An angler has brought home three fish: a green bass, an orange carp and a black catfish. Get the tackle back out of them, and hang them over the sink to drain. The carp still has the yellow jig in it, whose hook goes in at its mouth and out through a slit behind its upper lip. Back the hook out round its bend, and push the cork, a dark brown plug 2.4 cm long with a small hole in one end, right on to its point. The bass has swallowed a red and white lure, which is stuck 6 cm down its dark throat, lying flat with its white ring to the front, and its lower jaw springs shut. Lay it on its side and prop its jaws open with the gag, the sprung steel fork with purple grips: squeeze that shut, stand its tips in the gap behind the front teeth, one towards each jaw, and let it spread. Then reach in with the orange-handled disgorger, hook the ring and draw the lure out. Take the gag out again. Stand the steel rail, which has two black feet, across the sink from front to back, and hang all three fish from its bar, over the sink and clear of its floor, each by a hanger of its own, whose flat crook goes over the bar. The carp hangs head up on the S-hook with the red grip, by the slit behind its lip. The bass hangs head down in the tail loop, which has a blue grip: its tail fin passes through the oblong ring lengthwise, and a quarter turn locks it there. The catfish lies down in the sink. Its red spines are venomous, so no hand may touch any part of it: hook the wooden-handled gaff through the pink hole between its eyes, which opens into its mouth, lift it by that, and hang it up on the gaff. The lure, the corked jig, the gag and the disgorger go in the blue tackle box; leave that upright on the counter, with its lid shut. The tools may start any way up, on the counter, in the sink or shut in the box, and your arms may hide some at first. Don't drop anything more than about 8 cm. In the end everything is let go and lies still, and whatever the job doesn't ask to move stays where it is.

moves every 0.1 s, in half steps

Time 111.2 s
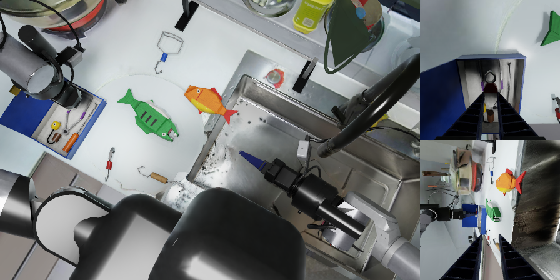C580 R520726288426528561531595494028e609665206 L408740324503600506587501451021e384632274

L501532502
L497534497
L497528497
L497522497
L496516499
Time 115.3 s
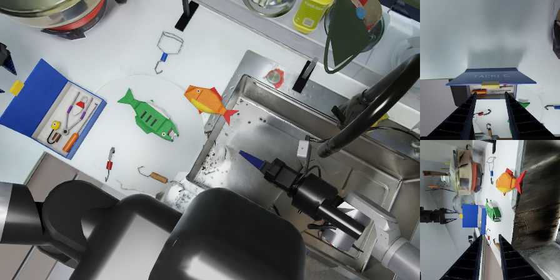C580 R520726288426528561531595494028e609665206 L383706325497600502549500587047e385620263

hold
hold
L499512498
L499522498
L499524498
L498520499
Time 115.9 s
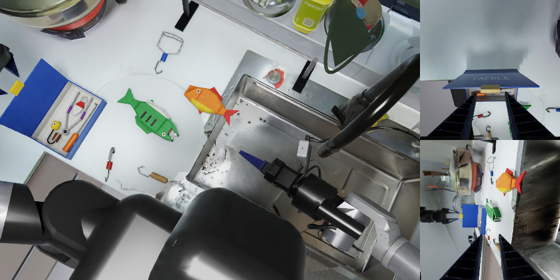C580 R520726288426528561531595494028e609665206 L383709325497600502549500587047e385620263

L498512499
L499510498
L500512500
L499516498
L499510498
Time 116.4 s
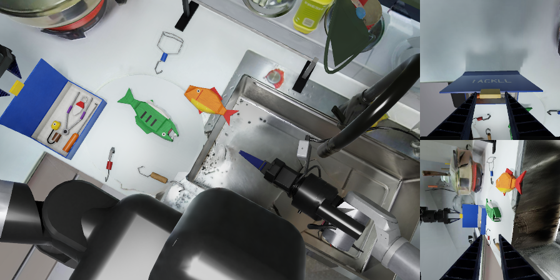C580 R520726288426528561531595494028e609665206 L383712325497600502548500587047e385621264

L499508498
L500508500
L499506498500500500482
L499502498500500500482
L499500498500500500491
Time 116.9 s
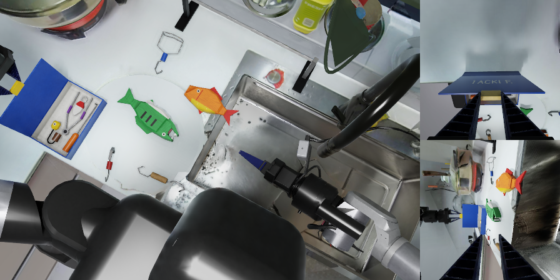C580 R520726288426528561531595494028e609665206 L383713325497600502548500587034e385621264

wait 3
L500500500500500500506
L498500501
hold
hold
L516498491499500496500
L534494480496500493500
L554496471492500488500
L562500469492502486500
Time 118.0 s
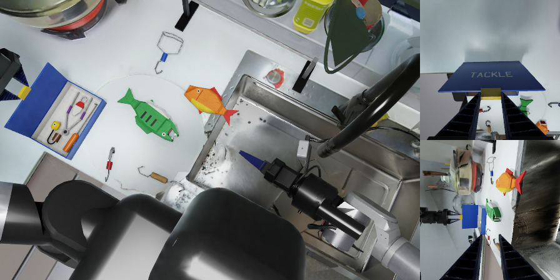C580 R520726288426528561531595494028e609665206 L390712321503600498548500588034e385621263

L561508467492502486500
L561514467492500486500
L559520467492500486500
L558526470492502486500
L554534471492500488500
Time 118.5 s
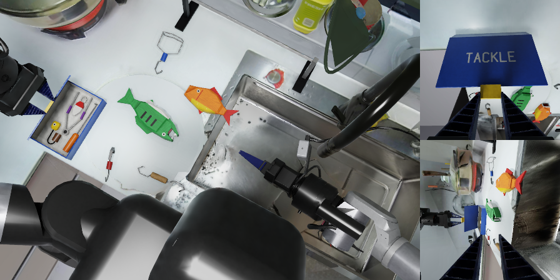C580 R520726288426528561531595494028e609665206 L405717313516598491548500588034e384621262

L552538471492500488500
L546544473495502491500
L545548475
L539554477497500497500
L536556480
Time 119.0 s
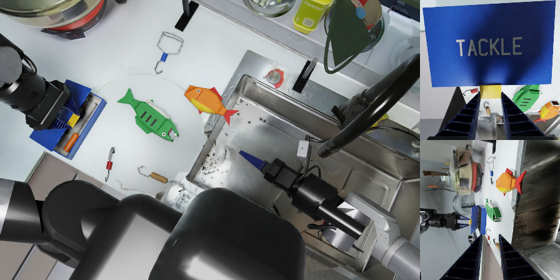C580 R520726288426528561531595494028e609665206 L416730307521597489548500588034e384623266

L524554483
L517548487499500496500
L514540490
L506522492e510498522
L505518495e510496522
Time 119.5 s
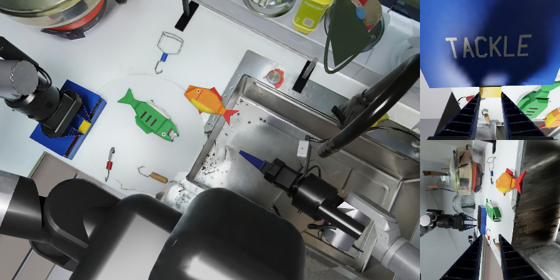C580 R520726288426528561531595494028e609665206 L419739305523597489548499588034e386625272

L505522495498502499500
L505520495
L503516495
L503516497
L503514497
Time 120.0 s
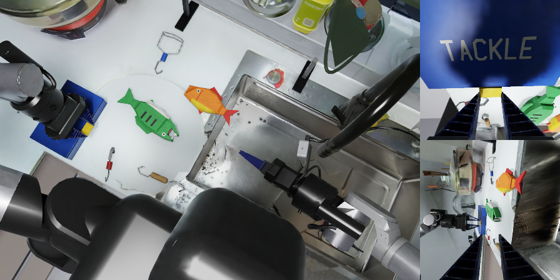C580 R520726288426528561531595494028e609665206 L420744305523596488549499587034e387626275

L503512497
L503514497
L503512497e509500516
L501508498498500499514e508498512
L501504496498500499512
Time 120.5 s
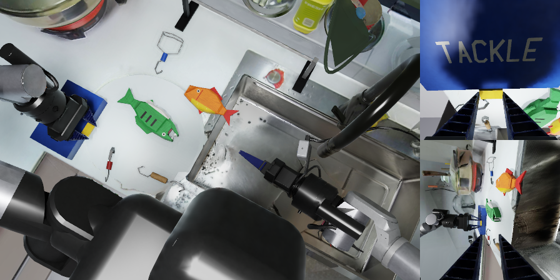C580 R520726288426528561531595494028e609665206 L420746304524596487549500587039e388626278

L500500500500500500507
hold
hold
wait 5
L512478492502512499500
L524456487504526499500
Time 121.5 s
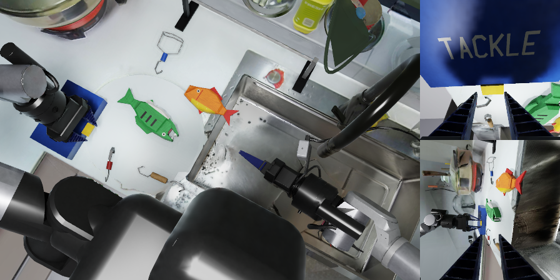C580 R520726288426528561531595494028e609665206 L421743303523596486554499584045e388626277

L559470472505546496500
L584494458509562495500
L594502449506568492484
L587502454506568490484
L576502461505566488492
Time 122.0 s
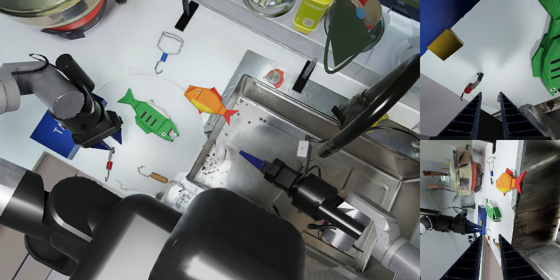C580 R520726288426528561531595494028e609665206 L440742293518596481590491542031e389628282

L571502462506566484500
L560502469507566481500
L552502471507564481500
L544502478507562479500
L538500481508564477500
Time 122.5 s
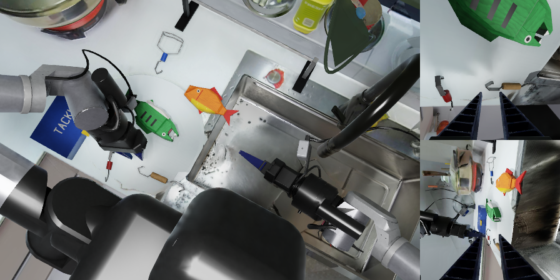C580 R520726288426528561531595494028e609665206 L454743286522594475595473482030e392634290

L529500486510562476500
L525498487512560476500
L520498490512558474500
L518500491512558474500
L512502492512558474500
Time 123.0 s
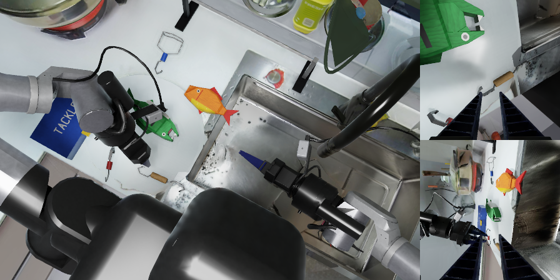C580 R520726288426528561531595494028e609665206 L460742283529591471560459431030e393636292

L510500491512558474500
L508500492512556474500
L509500489513556472500
L509500487514556474500
L506500486514556474500
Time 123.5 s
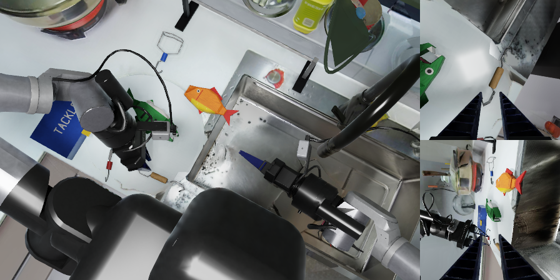C580 R520726288426528561531595494028e609665206 L463742280535587465503462408030e393637292

L510500485513556472500
L511500487515554473500
L512508484511542480500
L514516482508532485500
L507512488504516493500
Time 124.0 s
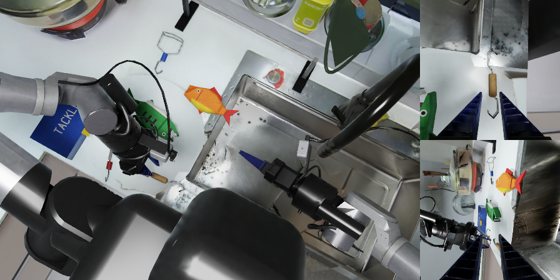C580 R520726288426528561531595494028e609665206 L467743277537584460460476412030e394639294

L500504494
hold
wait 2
L506514490500500500495
L513526486500500500495
L512524482
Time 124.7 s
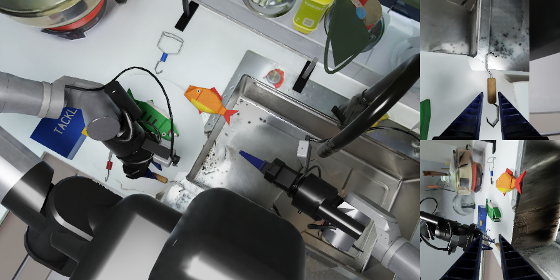C580 R520726288426528561531595494028e609665206 L468747275537584460459476412026e395642296

L509518487
L506516492
L505510495
L503510495
L505512495
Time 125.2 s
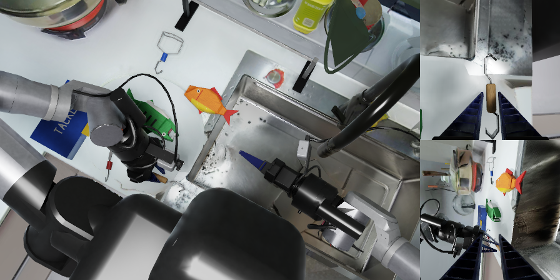C580 R520726288426528561531595494028e609665206 L470750273537584460459476412026e397645298

L505512495
L503508497
L501506498
L501506498
L501504498500498500474
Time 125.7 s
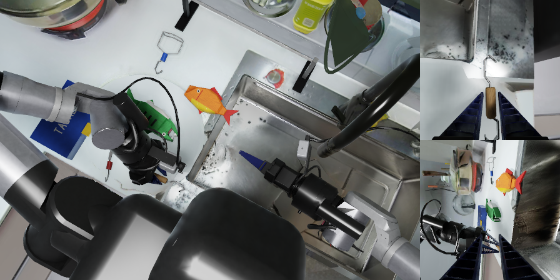C580 R520726288426528561531595494028e609665206 L471752272537584460460476412021e398647299

L500500500500498500474
L498500501500500500485
L498500501500500500485
L500500500500500500485
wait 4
R492508510515494486500 L506468509496490501490
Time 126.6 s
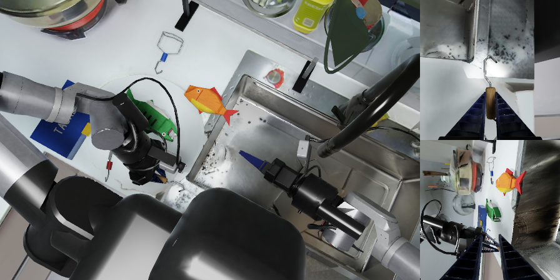C580 R520727288426528561533594496028e609666207 L471751272537584460462475411016e398647299

R484516523528488472500 L514438515495480504490
R479516531536484463500 L537448538494460508490
R482514532540484458500 L553468550489442511490
R489506528544482455500 L558478559487438512490
R491500519542482457500 L558480559486438510490
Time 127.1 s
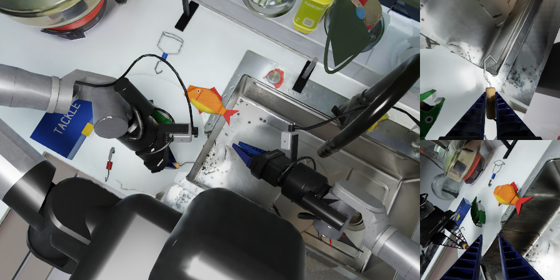C580 R517731295429534561563570534028e607669211 L481741282545584470509462408016e398642299

R496496516542482457500 L558482559489436511490
R499494513544482457500 L555482558489438511490
R503490512544482455500 L557478557488440509490
R504488507542482455500 L556480559487438512490
R506486507542484455500 L555480558487438512490
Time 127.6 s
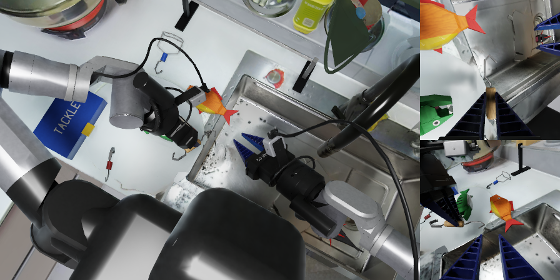C580 R519729298434538565574518565028e607668212 L495737297548587487565456438016e405644305

R505490505542484455500 L557478557489438511490
R504488505544484455500 L557478557489436511490
R505490505542484455500 L558478559487438512490
R503492503540486456500 L555478558487438512490
R502490506541486454500e496516495 L558478559489436511490
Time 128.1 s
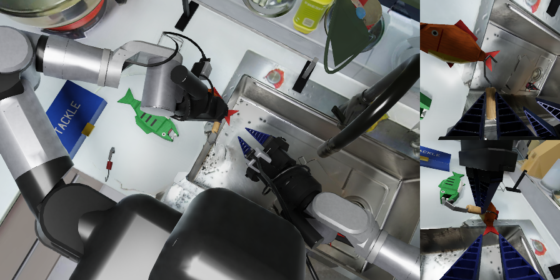C580 R521727300441538571559459570028e607669211 L509733311539592502592461494016e419646312

R493490506541486454500e494524500 L546482548492452508490
R492490508542488455500 L535484538493466506490
R489494507542488455500 L518490520497482505490e527490507
R490498509539488454500 L508494508e511490501
R482504517528492465500
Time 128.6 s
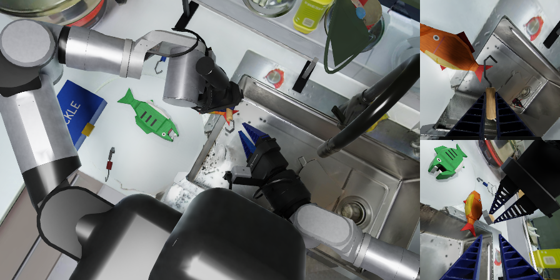C580 R520725304449533579525417550028e605674213 L514731317534594506593466515016e427645315

R476508527518494476500
R486506518509496487500
R497502505
hold
hold
R492506508
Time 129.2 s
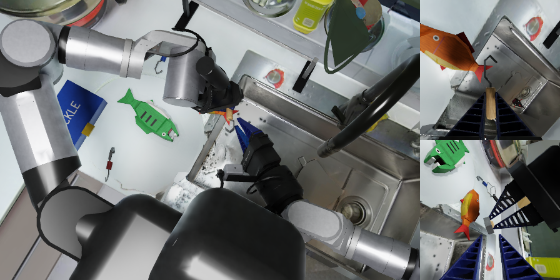C580 R517726307449532580517413546028e603676218 L514731317534594506593466515016e427645315

R486508516502500499500
R484506519
R488506516501498498500
R492502510
R493502506
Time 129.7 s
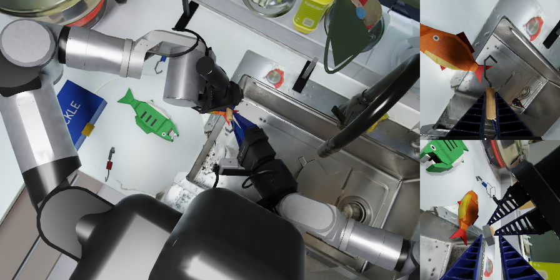C580 R515727311449532580515412545028e601678222 L514731317534594506593466515016e427645315

R491504506
R489504507
R489504507
R491504506
R493504506
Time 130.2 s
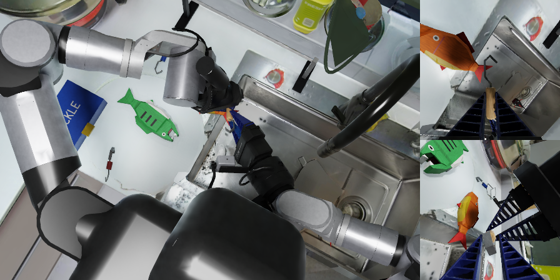C580 R513728312449532580515412545028e599679224 L514731317534594506593466515016e427645315

R497502503501500498472
R498500501501500498472
R498500501500498500484
R498500501500498500484
R498500501500500500484
